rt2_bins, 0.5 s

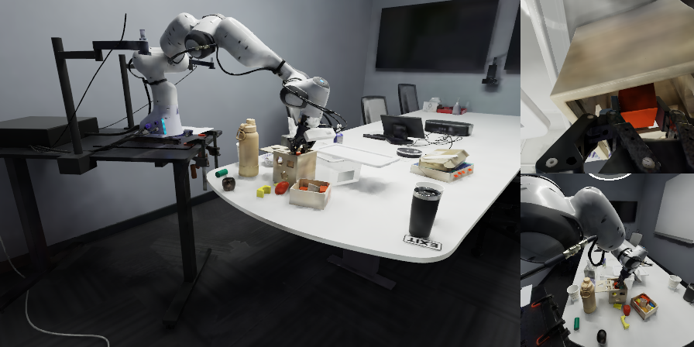R 624 -105 124, -22 34 -91, -84 -54 0, 41. Camera 612 -1441 490, -11 94 -32, 99 11 0

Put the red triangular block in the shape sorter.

0 124 129 125 128 128 129 96
